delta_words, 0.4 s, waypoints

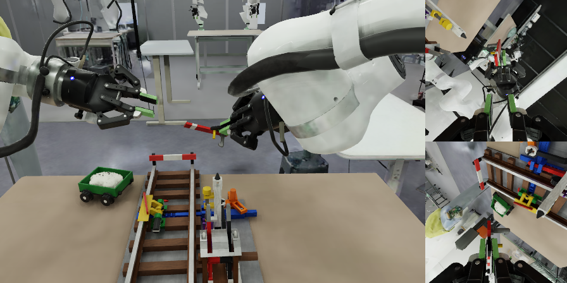R 27 259 612, -59 54 60, -9 69 -72, 5. L -126 203 595, 96 26 -3, 21 -71 67, 20. Camera 557, 0 43 90, 100 1 0

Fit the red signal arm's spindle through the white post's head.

R left 10 up 18 near 19 tipaway 2 cw 2 tipleft 3 close 5 L right 1 tipaway 0 open 1
